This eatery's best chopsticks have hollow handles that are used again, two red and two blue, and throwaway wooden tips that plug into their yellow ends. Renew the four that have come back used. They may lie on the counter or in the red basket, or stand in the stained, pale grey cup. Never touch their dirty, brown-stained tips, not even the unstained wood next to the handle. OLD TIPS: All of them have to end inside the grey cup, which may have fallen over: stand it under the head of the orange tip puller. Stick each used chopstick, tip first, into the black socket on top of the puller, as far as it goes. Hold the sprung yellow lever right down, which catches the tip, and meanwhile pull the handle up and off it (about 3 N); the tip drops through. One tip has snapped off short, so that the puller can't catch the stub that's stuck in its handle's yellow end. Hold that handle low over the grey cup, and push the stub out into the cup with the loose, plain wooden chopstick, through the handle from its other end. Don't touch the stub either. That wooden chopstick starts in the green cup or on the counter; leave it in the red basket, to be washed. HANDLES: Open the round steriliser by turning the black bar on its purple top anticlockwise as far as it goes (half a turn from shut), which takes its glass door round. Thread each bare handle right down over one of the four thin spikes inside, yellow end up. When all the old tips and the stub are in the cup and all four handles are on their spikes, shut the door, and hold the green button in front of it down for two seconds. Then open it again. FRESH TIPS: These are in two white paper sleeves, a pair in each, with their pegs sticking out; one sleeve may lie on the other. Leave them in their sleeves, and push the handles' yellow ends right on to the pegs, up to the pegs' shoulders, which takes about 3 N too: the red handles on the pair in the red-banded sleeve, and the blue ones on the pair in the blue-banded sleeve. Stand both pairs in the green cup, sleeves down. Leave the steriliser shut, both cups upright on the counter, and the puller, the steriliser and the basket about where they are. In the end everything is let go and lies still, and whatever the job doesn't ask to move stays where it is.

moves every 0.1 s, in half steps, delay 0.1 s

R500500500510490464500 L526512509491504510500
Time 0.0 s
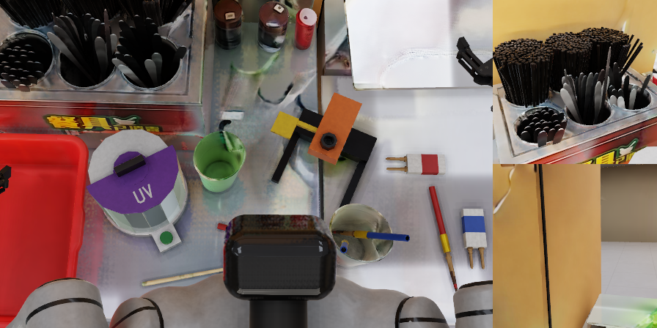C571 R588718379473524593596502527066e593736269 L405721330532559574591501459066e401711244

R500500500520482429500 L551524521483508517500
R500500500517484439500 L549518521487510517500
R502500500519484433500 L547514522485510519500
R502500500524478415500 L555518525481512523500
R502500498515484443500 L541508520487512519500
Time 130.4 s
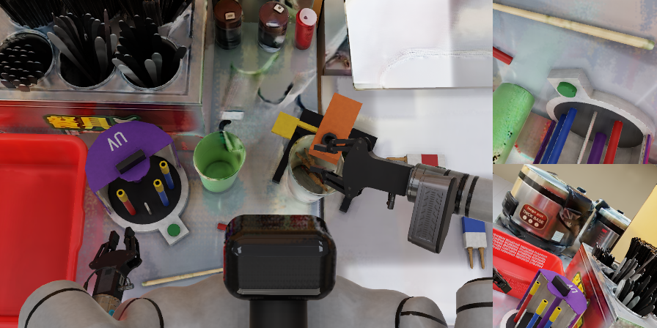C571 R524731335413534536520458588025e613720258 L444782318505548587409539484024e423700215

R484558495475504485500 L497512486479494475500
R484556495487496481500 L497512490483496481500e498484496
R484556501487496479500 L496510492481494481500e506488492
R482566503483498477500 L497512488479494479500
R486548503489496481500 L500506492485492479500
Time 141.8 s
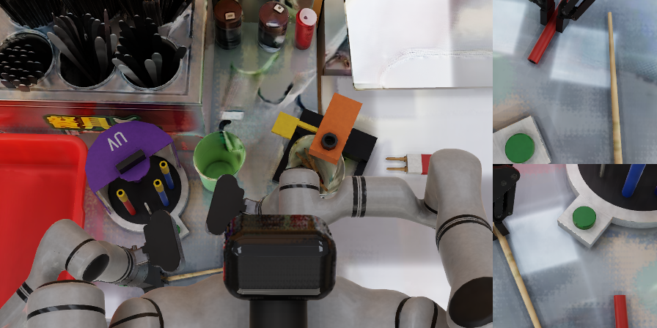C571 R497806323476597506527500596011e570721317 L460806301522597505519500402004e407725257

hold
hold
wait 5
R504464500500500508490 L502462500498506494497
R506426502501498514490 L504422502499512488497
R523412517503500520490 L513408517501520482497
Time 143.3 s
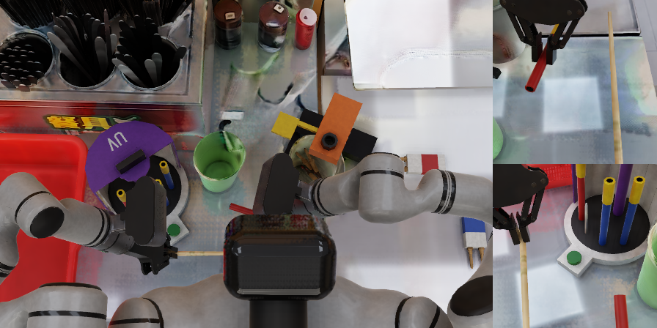C571 R505778327448584512526503596011e599714308 L469775311547588501493504400004e397714271

R547458522507512522490e582488416 L542426542513520483497
R541468518507512518490e562492421 L536438536513516487497
R533472512505510518490 L534442534513514487497
R522482507503506510490 L521466521508508492497
R520484507503506510490 L521466519510508493497
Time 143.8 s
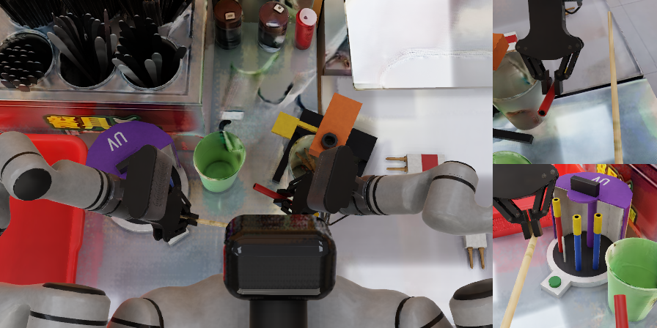C571 R513770331436574520533503594011e615711291 L478760319557582502481516403004e396710282

R518476509507506514490 L529452526514512491497
R527476513507510516490 L536440532517514489497
R520486507503508510490 L523464521510508493497
R518486507503508510490 L523464519510508493497
R516478507507508514490 L529450524514512491497
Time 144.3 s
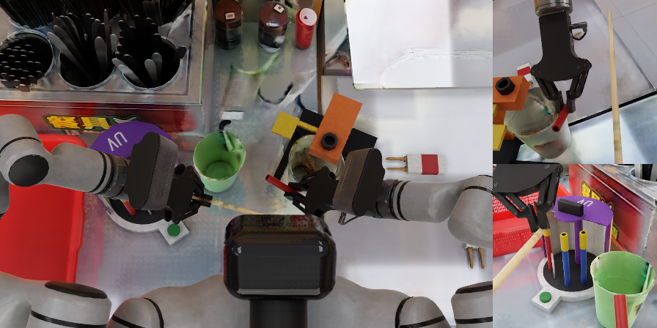C571 R516765332429565527537502593011e620708281 L484750324563578505474527407004e397708288

R522476509507510516490 L537438528519514489497
R522476509507512516490 L539440526521512489497
R520478509507512518490 L539440526521512489497
R518480507505510518490 L537440524520514491497
R520476509505514520490 L521462515544540498497
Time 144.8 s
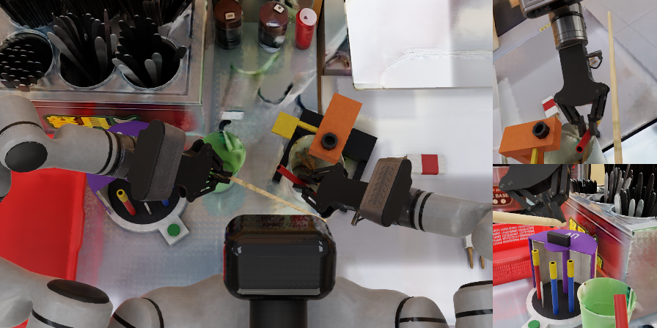C571 R519759334422551536542500591011e623705268 L492736330570570510467544416004e398705294

R519468511509516524490e471538406 L508486504570566508497
R516468509509518528490e451558395 L502500498575572512497
R512468507506518530490 L504500500575574512497
R510466509508516530490 L502500502575574512497
R509466511513516529490 L502500502576572510497
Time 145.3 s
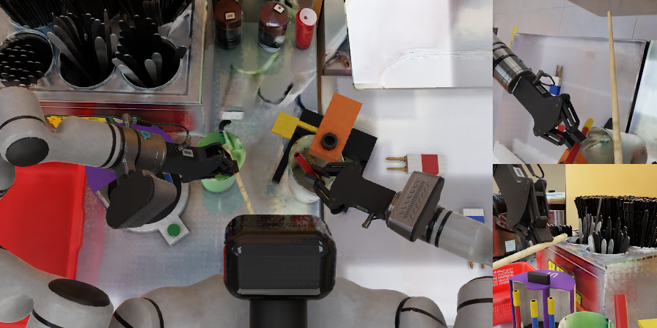C571 R524751337419530550553501585011e614714249 L494733331571569510431572490004e401706298

R505466510513516527490 L502500502576572510497
R505466512513514527490 L502500500576572510497
R507472514515512525490 L518474509550546503497
R507476514513512521490 L533450516524518493497
R503480510511510517490 L535444518519512489497
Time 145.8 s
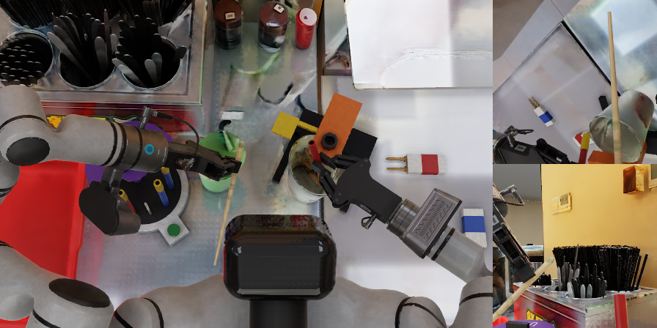C571 R526744340421506562562502579011e597724238 L496730333573567511443551564004e403707300

R503488510513508517490 L535444516521512489497
R505494510515508517490 L537440516521512489497
R505494510513508515490 L535444514518510491497
R504504508513508515490 L535444514518510491497
R504516508515508515490 L539438514521512489497
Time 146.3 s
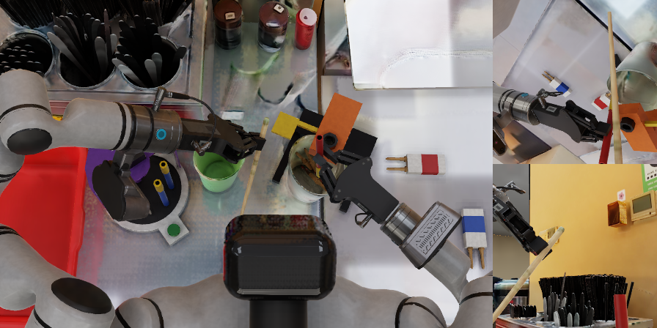C571 R527743342426489567567502574011e586731238 L505716337580559514454543578004e406704307

R502514508511506513490 L535444512519510489497
R500518506509504511490 L536444510519510489497
R500532502510502507490e496518538 L540440510521510489497
R498534502508502506490e506516538 L538444510519508489497
R498512500504500504490 L538446508519508489497
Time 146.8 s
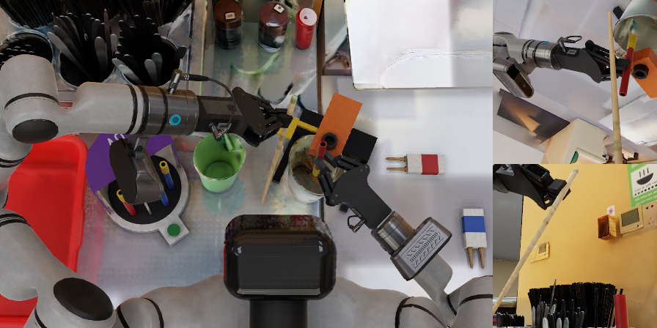C571 R527750343431477569571500571011e580736244 L513702339586549516465532588004e410700313

L540440508521510489497
L538442508519510489497
L540448508521508489497
Re520496507 L540452508523508487497
Re522496507 L534462504519508489497
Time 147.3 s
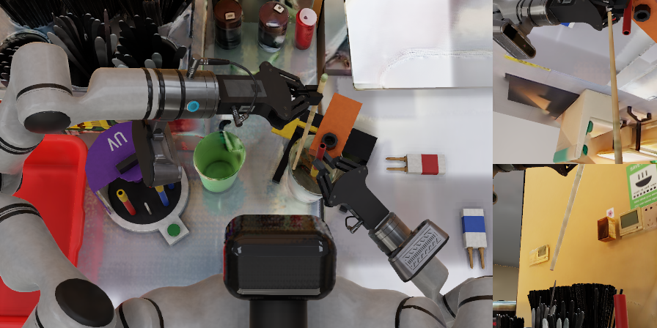C571 R527751343431475568571501571011e581737246 L523688342591537517474518595004e415699318

L530486504521508489497
L530502504527508485497
L520516501517506489497
L508520500504502494497
Re516498507 L502518502
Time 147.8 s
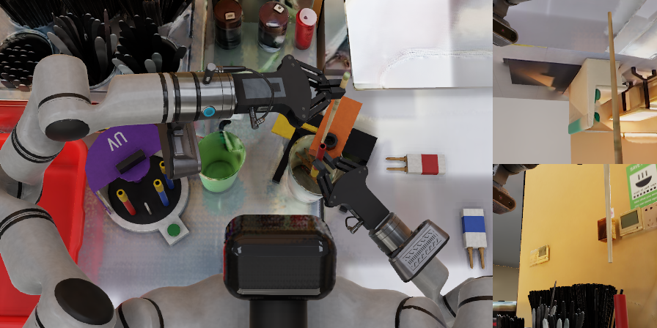C571 R527751343431475568570501571011e584736246 L529687342595526517482502598004e419707317

Re518496509 L502516500502500498497
L502512500
L502512500500500498497
L502510502502500498497
L502510500
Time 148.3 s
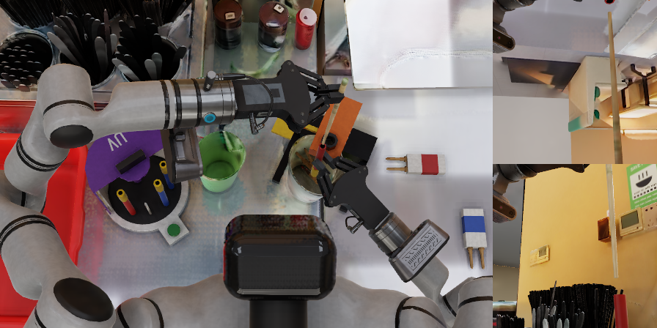C571 R527751343431475568570501571011e586735247 L529691342595524518482500598004e419711314

L502508500500502498497
Re512498507 L502506500
Re512498507
hold
hold
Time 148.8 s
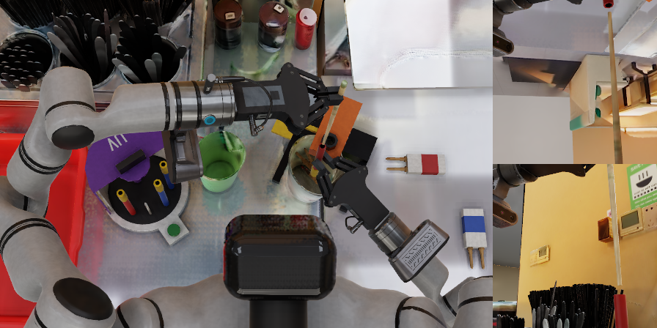C571 R527751343431475568570501571011e587735247 L529692342596524517482500598004e419713313

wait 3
L498502502
L496504502
L498508502
L500508500
L500508500
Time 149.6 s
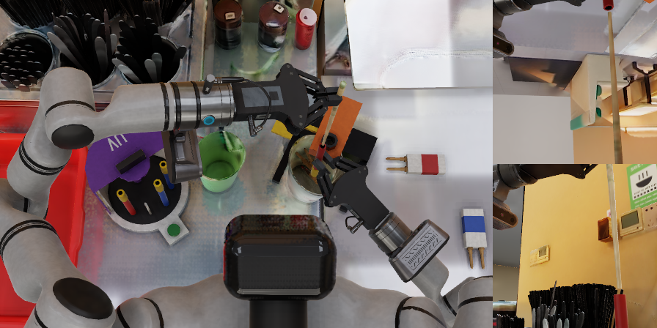C571 R527751343431475568570501571011e587735247 L529693343596523517483501599004e419714312

L500506502
L500508500
L500508500
L500508500
L500508500
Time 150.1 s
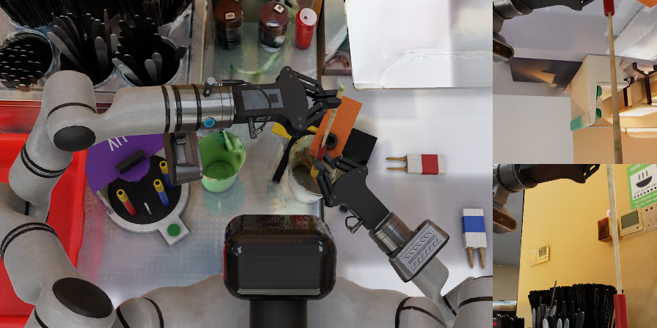C571 R527751343431475568570501571011e587735247 L529695343596523517483501598004e419715311

L500510500
L500512500
L500508500
L500508500
L500510500
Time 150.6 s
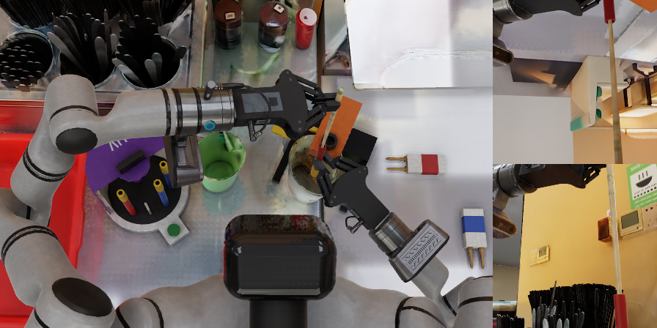C571 R527751343431475568570501571011e587735247 L529698343596523517483500598004e419717309

L500510500
hold
hold
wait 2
L500524500
L500548500
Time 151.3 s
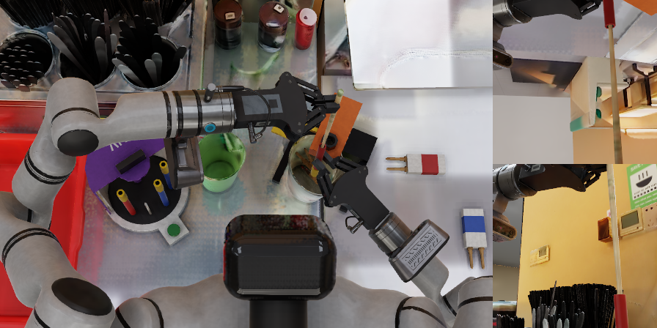C571 R527751343431475568570501571011e587735247 L529700343596523517483499599004e420720307

L498562500
L498560502
L498560502
L498556502
L500534502
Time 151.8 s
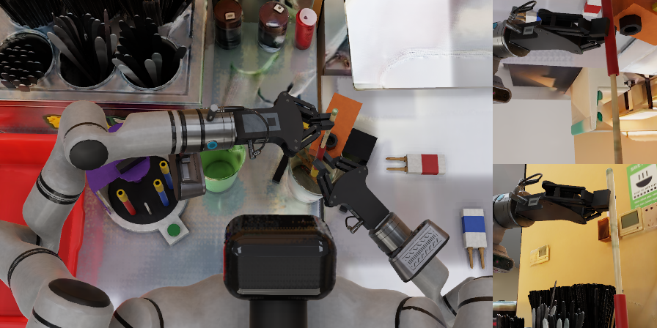C571 R527751343431475568570501571011e587735247 L529714342596524516483499599004e421727298

L500526502
L500528502
L498532502
L500526500
L498526500
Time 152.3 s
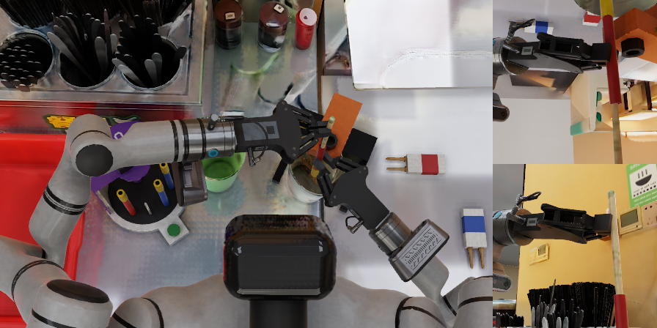C571 R527751343431476569571501571011e587735247 L529721343596523517483500598004e422731293

L498518500
L498516500
L500516498
L500516500
L500512500
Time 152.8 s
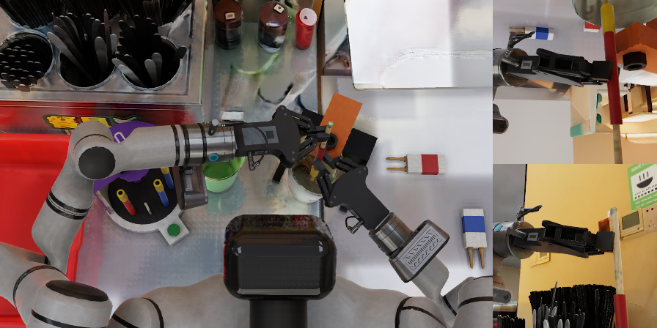C571 R527750343431475568570501571011e587735247 L529725342596523517483500599004e422732291

R500504502 L500512500
R500504502 L500512500
L498508502
hold
hold
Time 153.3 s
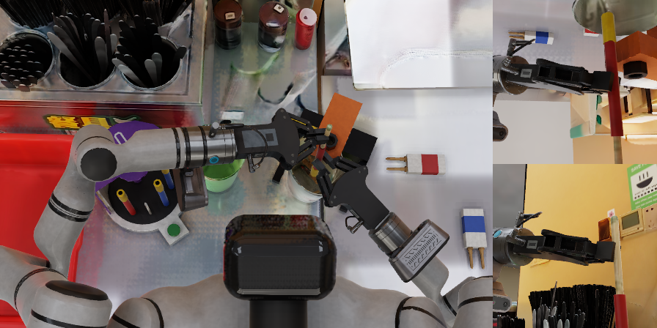C571 R527751343431475568570501571011e587735247 L528728343596523517483500598004e422732290

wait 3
L500470500
L500440500
L502440498
L502444498
L500436500
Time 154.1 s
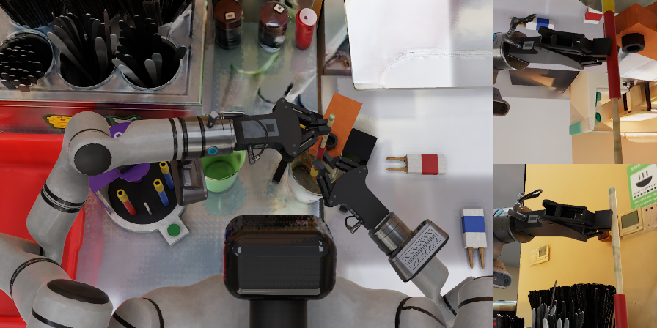C571 R527751343431475568570501571011e587735247 L528717343596523517482502598004e420728297

L500442500
Re512498507 L502444498
Re514498507 L502434498
L502440498
L500444498502500500497
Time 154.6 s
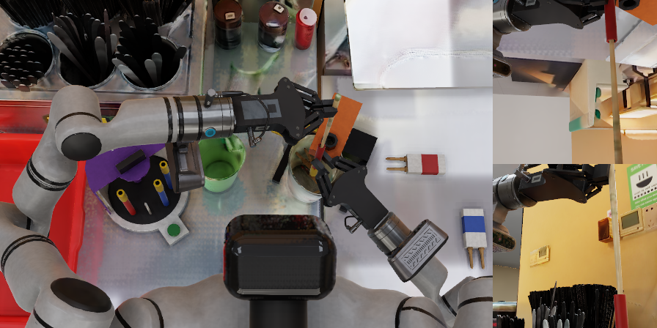C571 R527751343431475568570501571011e589735248 L528702343596523517482501598004e418719306

L500436498
L502442498500500502497
L488446497488498507497
L474440495475496511497
L478450497482498509497
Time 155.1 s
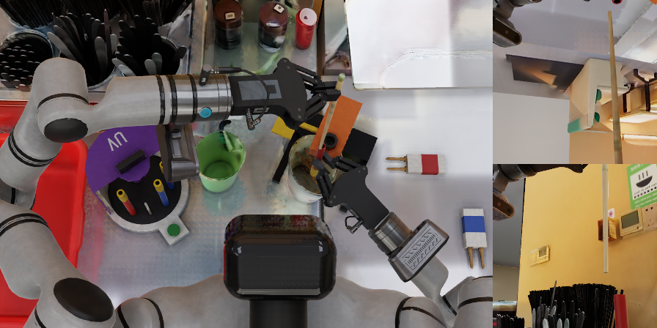C571 R527751343431475568570501571011e589735248 L526686343595528516480512597004e415704315

L460482494483498515497
L438502491477496521497
Re510498507 L446502495483496517497
R496476496498494502490e524488497 L450516497487498515497
R492452492494488504490 L442530497485498517497
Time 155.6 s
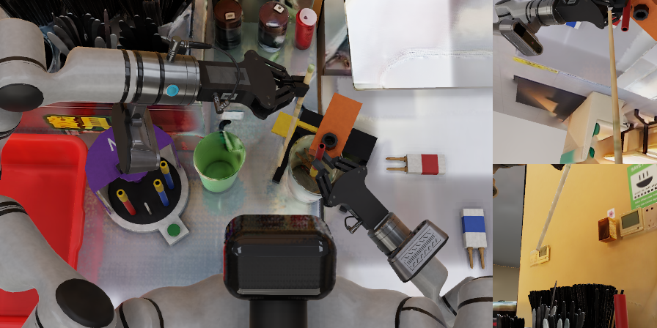C571 R527750343431475568570501572011e590734248 L516684341590541513476523594004e410690316

R491440488494488504490 L434536499485496521497
R496470492496494500490 L458522500491496514497
R487490487498490500490 L460526500493498514497
R475496483498482502490 L450540499489498517497
R467488478502478502490 L440548501487496519497
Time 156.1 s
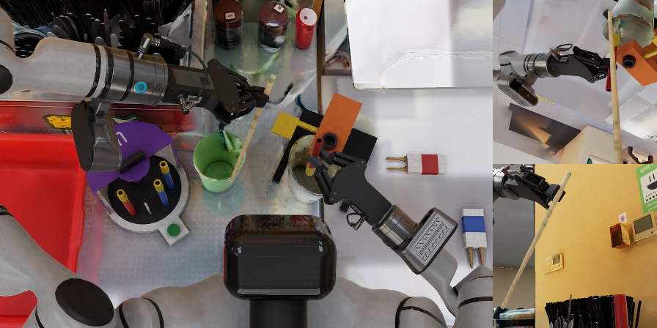C571 R524741340425476562562506578011e597730247 L503692341583554510471529591004e405686313

R479492487502484500490 L460532500493496514497
R480492493502484498490 L460534500493496514497
R478494497504482498490 L452544500491496516497
R474492497506478498490 L442552501489496519497
R482494497504484500490 L460534500493498514497
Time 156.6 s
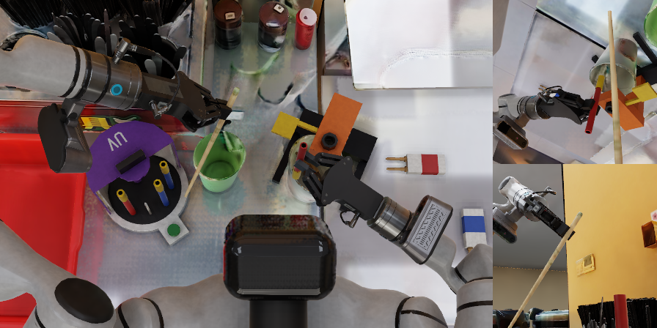C571 R517739338415475547547504588011e601730257 L489703341574567507463531587004e402684309

R482492499504484500490 L460534500495498514497
R480492501504482498490 L450544501493496516497
R476488501504478498490 L442552501491494518497
R484492499502484498490 L460534500495496514497
R480490499502484498490 L460534500495496514497
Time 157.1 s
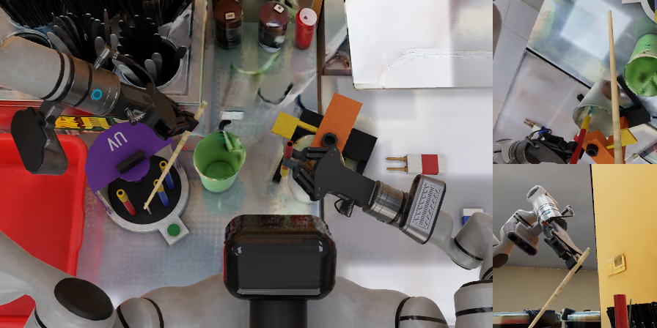C571 R513737339409474533534501594011e603730268 L478713341565576505457531585004e399683306

R474488499500480500490e496502544 L450542501493496516497e494506492
R470486498502478500490e493500552 L440552501491494518497
R480488499502486500490 L462534498495496512497
R490492497500494500490 L460534498495496512497
L450542499493494516497
